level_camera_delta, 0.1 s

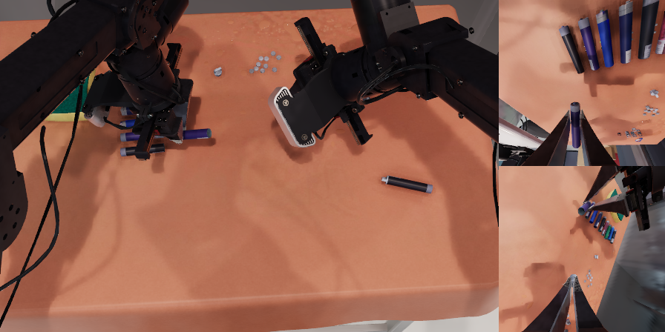R 55 741 440, -62 76 20, -48 -57 67, 3. L -94 776 405, 23 97 -12, 21 7 98, 12. Camera 850, 0 91 42, 100 0 0

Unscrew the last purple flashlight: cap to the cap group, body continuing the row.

R535517516458548492497 L477506496501490517488
